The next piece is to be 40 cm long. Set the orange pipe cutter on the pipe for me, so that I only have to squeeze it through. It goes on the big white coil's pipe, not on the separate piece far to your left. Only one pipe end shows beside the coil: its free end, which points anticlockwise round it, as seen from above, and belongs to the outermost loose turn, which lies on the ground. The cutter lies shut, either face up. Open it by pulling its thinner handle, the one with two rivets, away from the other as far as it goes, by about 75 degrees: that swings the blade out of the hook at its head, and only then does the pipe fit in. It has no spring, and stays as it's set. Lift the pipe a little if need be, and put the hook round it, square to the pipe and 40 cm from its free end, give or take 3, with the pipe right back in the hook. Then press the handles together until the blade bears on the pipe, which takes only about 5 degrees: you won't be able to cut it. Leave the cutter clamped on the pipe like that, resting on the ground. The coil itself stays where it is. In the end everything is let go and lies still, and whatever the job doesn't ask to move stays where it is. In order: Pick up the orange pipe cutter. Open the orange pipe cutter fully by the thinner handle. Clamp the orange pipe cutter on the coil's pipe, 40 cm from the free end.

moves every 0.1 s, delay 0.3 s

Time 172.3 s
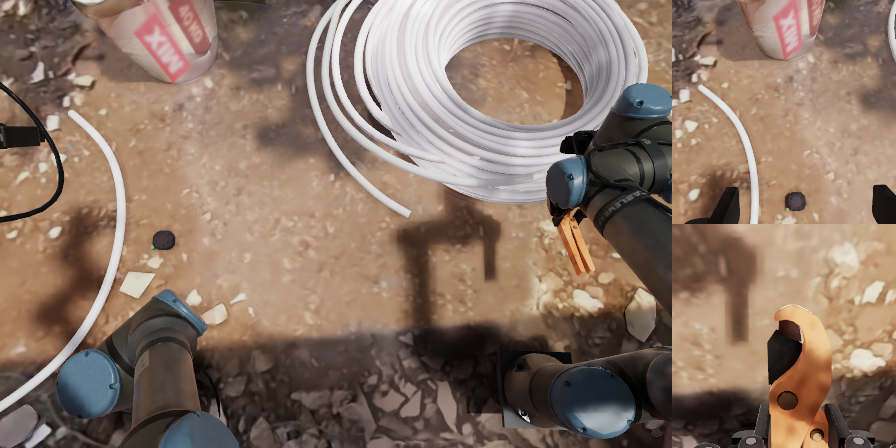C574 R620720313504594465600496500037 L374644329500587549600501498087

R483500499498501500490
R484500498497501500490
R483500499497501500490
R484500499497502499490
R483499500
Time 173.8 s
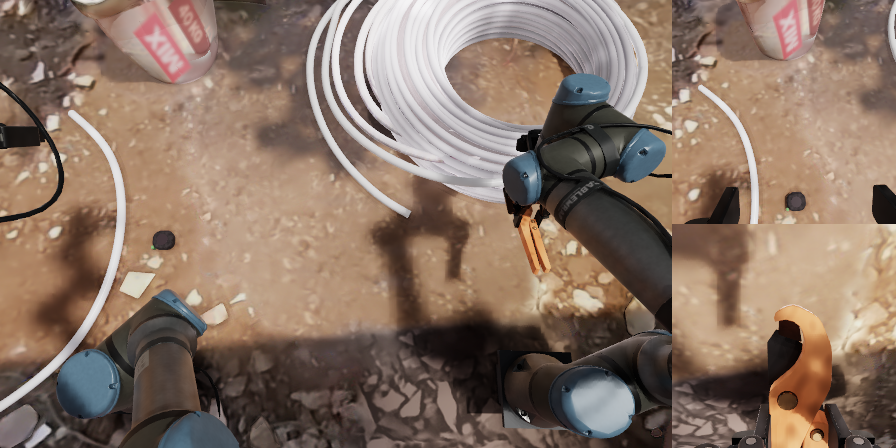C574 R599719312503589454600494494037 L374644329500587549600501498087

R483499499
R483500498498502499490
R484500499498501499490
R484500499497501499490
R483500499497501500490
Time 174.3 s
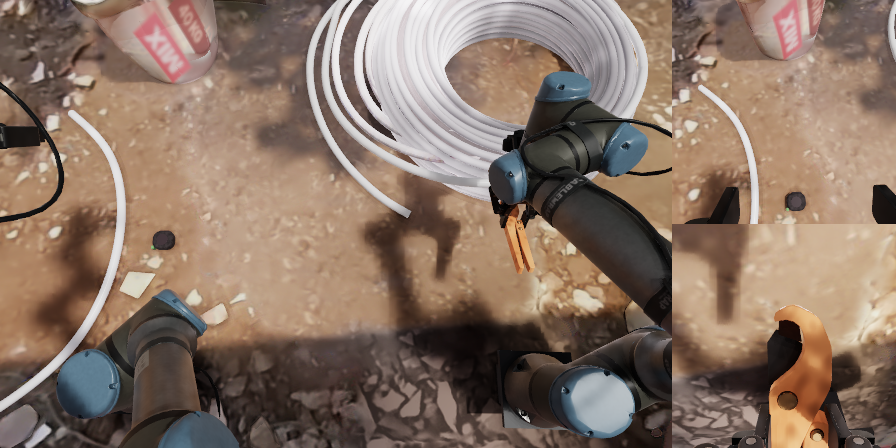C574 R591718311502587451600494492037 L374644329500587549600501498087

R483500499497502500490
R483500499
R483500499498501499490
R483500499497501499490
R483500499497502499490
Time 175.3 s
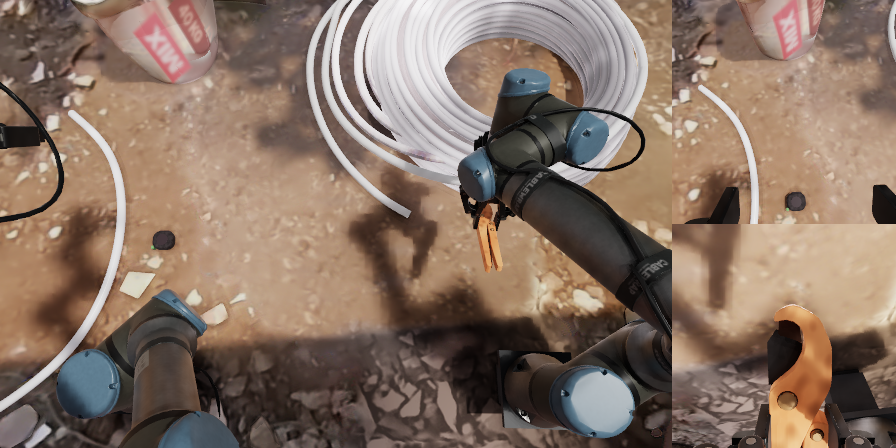C574 R576718311501583444599492489037 L374644329500587549600501498087

R483500499497501499490
R483500499497501500490
R484499499498501500490
R484500498498502499490
R483500498498502499490
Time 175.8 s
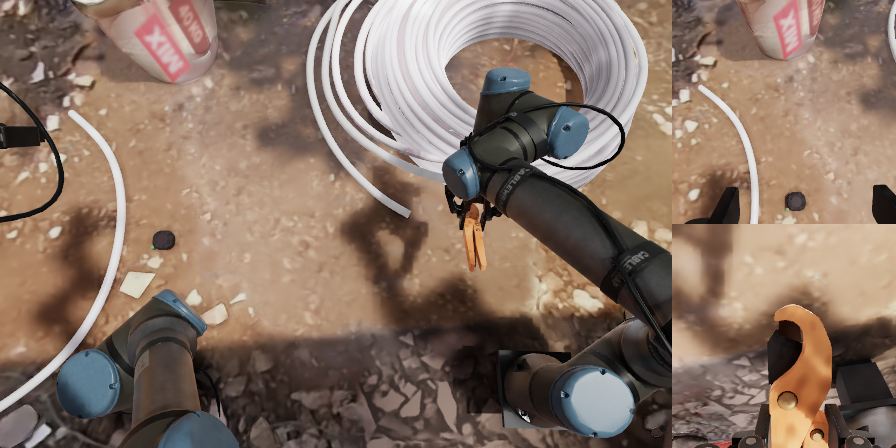C574 R568718310501581441599490488037 L374644329500587549600501498087

R483500499497502499490
R483500499497501500490
R483500499497501500490
R483500498498501500490
R483500499498502499490
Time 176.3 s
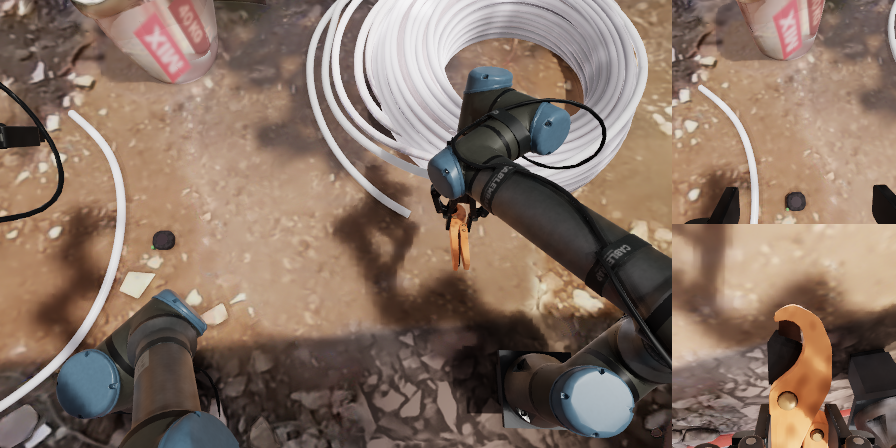C574 R561718310500579438598489485037 L374644329500587549600501498087

R483500499498502499490
R483500499497501499490
R484500498497501500490
R483500499497501500490
R483500499498502500490
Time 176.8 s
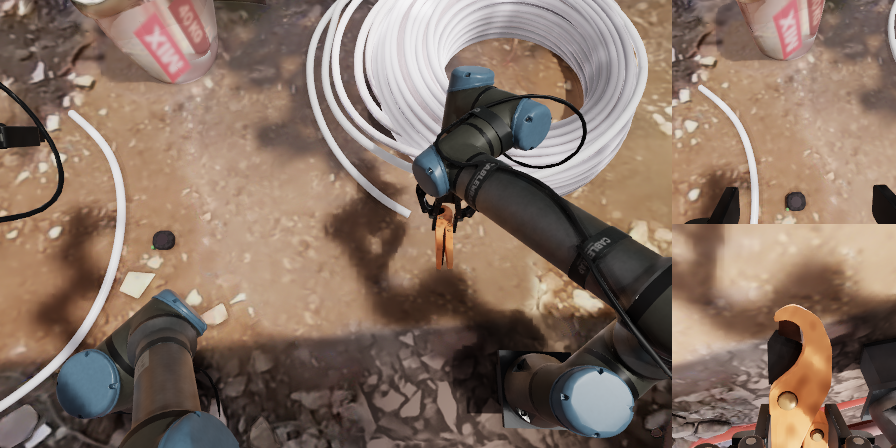C574 R553717309499577436598488484037 L374644329500587549600501498087

R483500499498501499490
R484501498498501499490
R483501499497501499490
R483501499
R483501499498501500490
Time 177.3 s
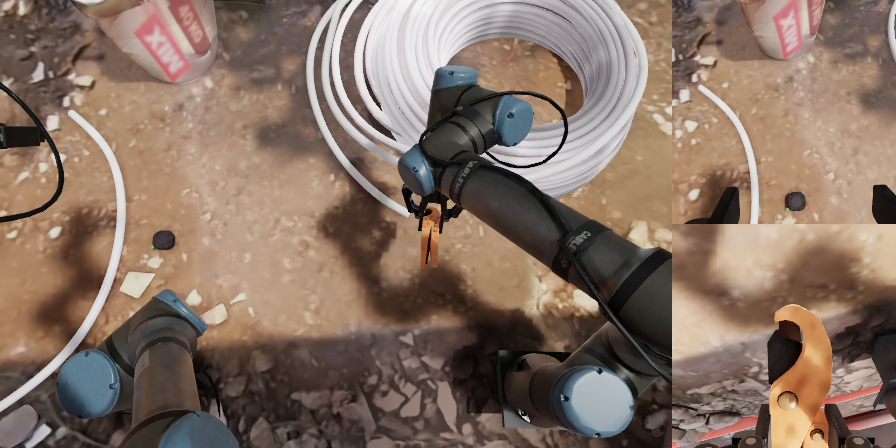C574 R547717309498574433598487483037 L374644329500587549600501498087

R483501499498501500490
R483501500498502500490
R483501499498502499490
R484501499
R483501499498501499490
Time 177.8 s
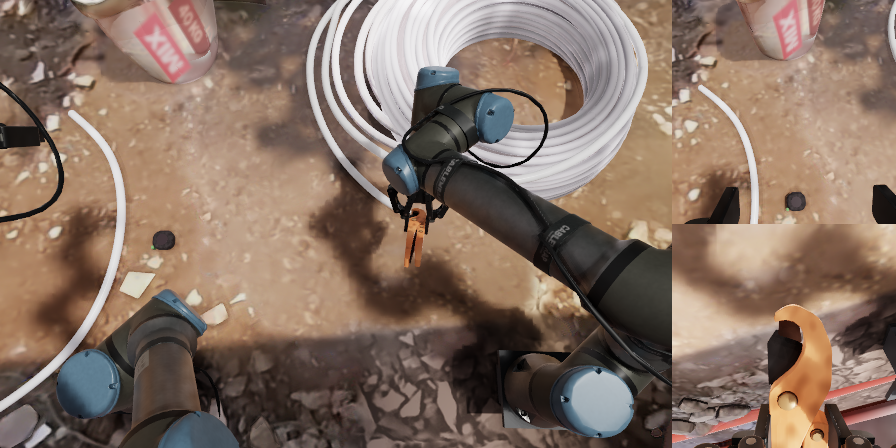C574 R538718309497572431597486481037 L374644329500587549600501498087

R483501499
R483501499498501500490
R483501499498501500490
R483501500
R483502499498501499490
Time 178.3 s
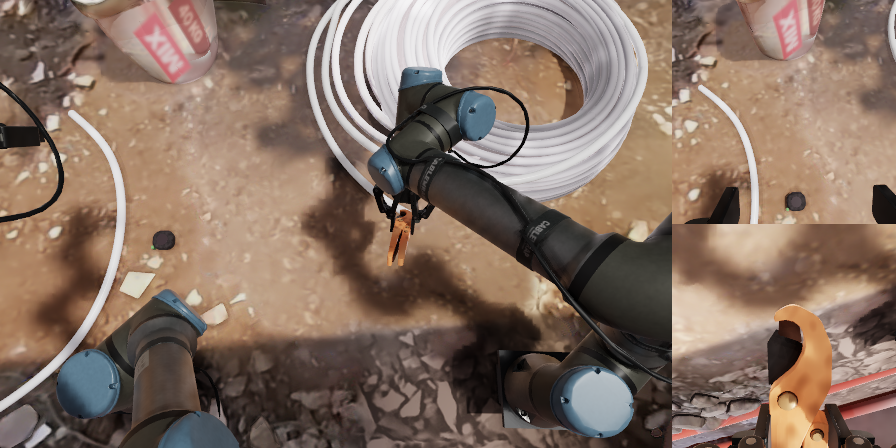C574 R531718308497570429597484480037 L374644329500587549600501498087

R483502499498501499490
R483502499
R483501500498501500490
R483501499
R483501499497501500490
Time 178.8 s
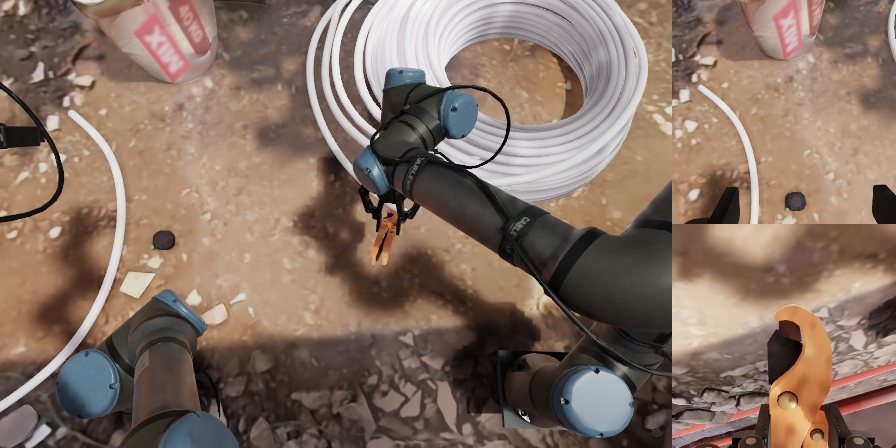C574 R524718308496568427596483479037 L374644329500587549600501498087

R483501499
R483502500498502499490
R483502499498502499490
R483502499
R483501499
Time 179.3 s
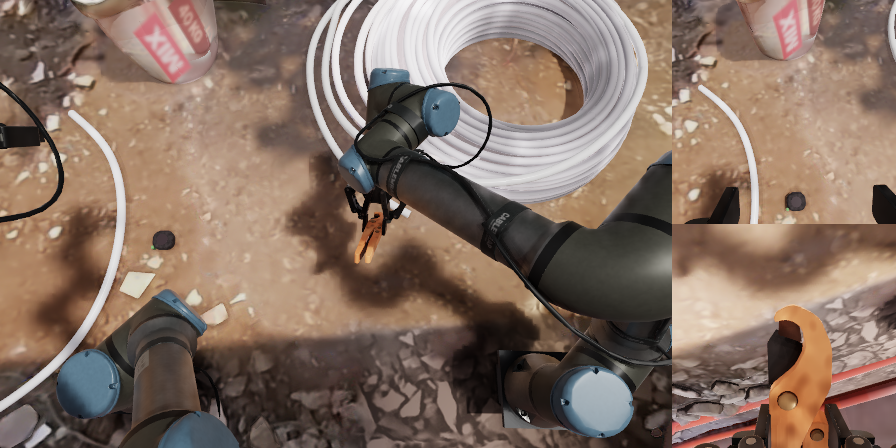C574 R517719308495566425596482478037 L374644329500587549600501498087

R484501499498501500490
R483501499
R483502499497501499490
R483501499
R483502500498501499490
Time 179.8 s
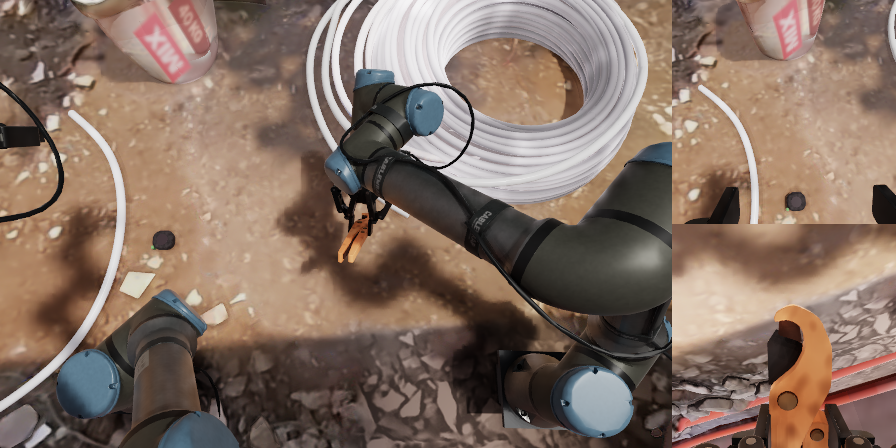C574 R509719308494564424595481477037 L374644329500587549600501498087

R483501499
R483502499498502500490
R484501499
R483502499498501500490
R483501499498501499490
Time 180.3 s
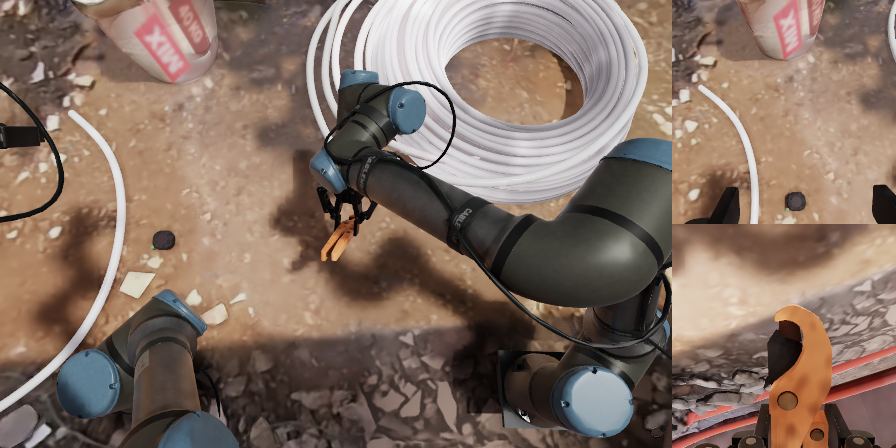C574 R501719308494562422595480476037 L374644329500587549600501498087

R483502499
R483501500498501499490
R483502499498501500490
R483502499497501500490
R484502499
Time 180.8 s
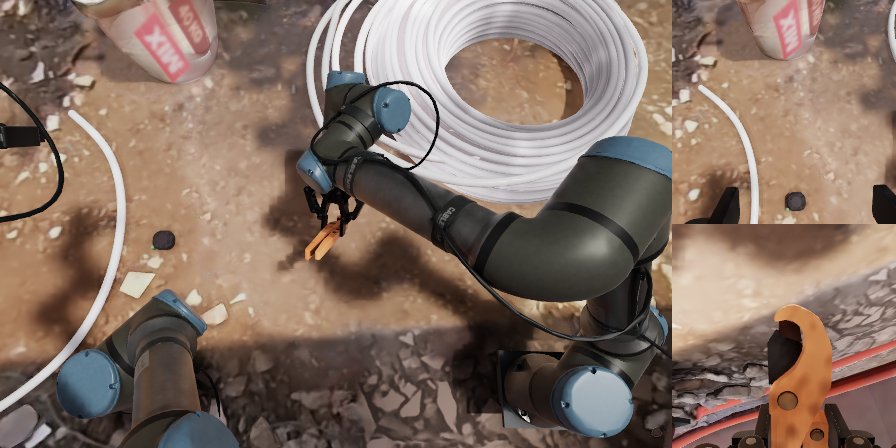C574 R494720308493560420594479475037 L374644329500587549600501498087

R483501499498501499490
R483501499
R483502499498501499490
R483502499498501500490
R483502499
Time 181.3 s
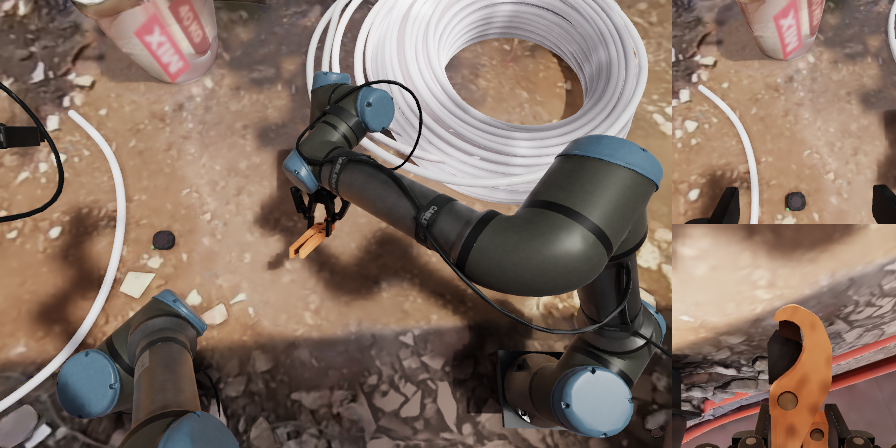C574 R487720308492558419594478474037 L374644329500587549600501498087

R483501499498501500490
R483501499498501499490
R483502499498502499490
R483502499498501499490
R483502499498501500490
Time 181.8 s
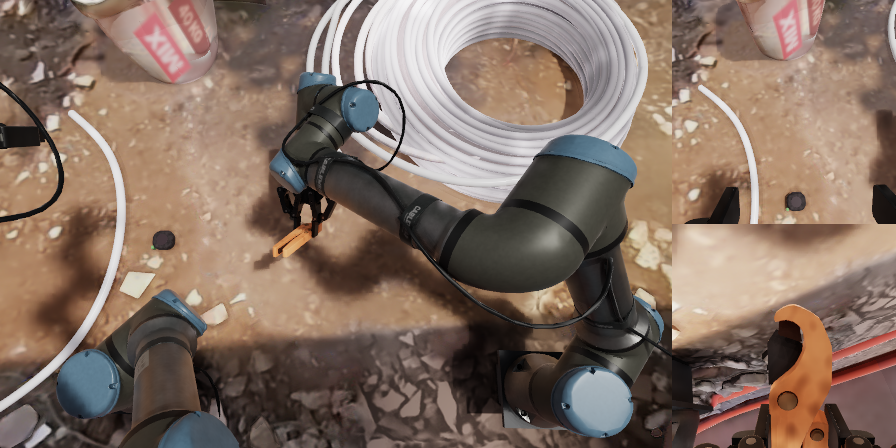C574 R479720308491556418594477474037 L374644329500587549600501498087

R483501499498501500490
R484502499
R484502499498501499490
R485502499
R486501499498501499490
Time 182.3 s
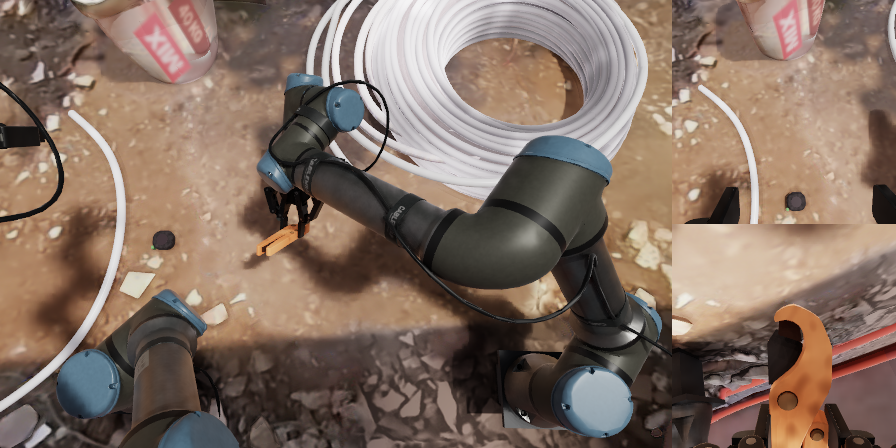C574 R471721308489553416593475472037 L374644329500587549600501498087

R488501499
R489501499498501500490
R490502499
R490502500
R492501499
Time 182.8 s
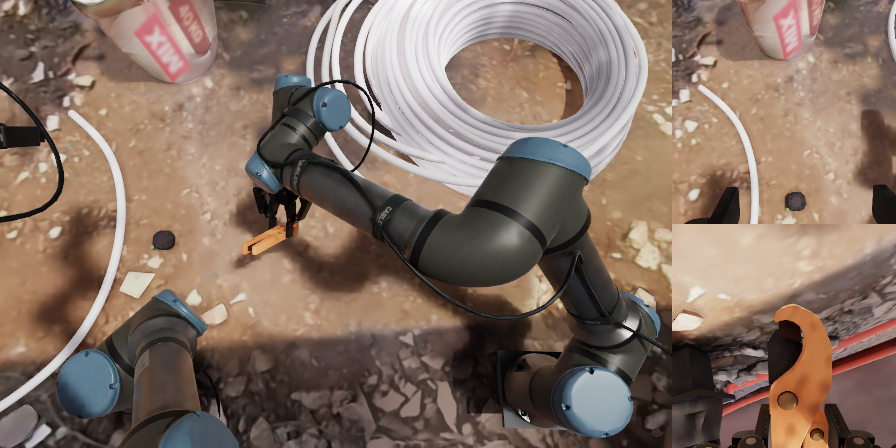C574 R465721308489552415592474472037 L374644329500587549600501498087

R493501499499501499490
R494501499
R494501500
R494501500
R494501499
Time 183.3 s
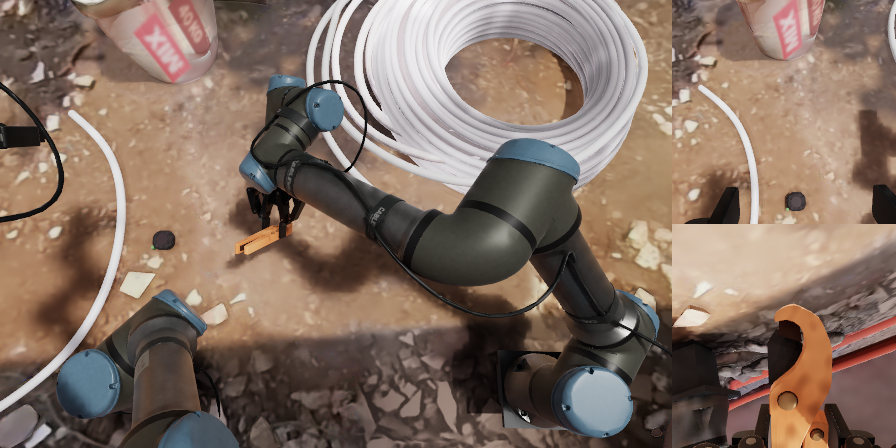C574 R462721308488551414592473472037 L374644329500587549600501498087

R495501499499500500490
R495501499
R496501500
R496501500
R497501499
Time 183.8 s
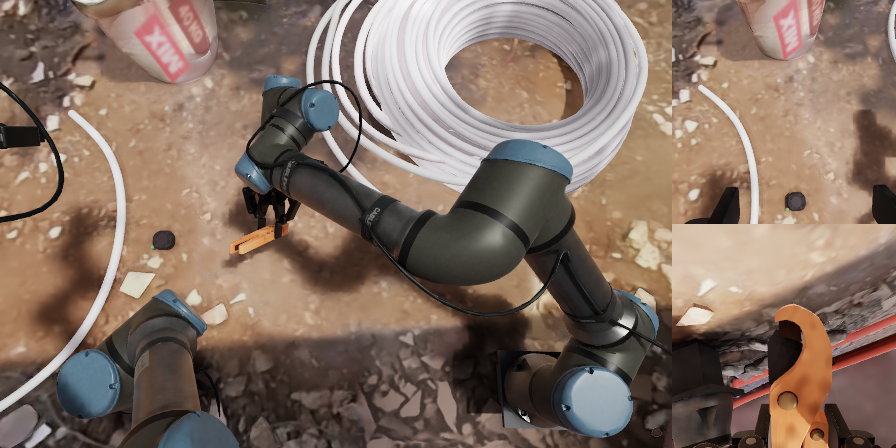C574 R460721308488550414592473472037 L374644329500587549600501498087

R496501499499501500490
R496501499
R496502500
R497501500
R497501500
